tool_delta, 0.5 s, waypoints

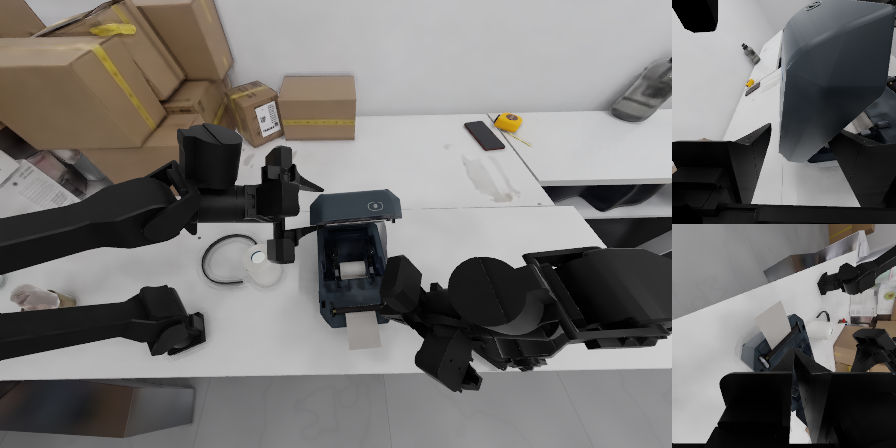R 75 382 102, -68 72 18, -65 -69 31, 0. L -38 329 273, 83 46 32, 3 53 -85, 62. Camera 532, -1 81 58, 100 1 0

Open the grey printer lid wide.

R500500500500500500499 L492472509508498481501
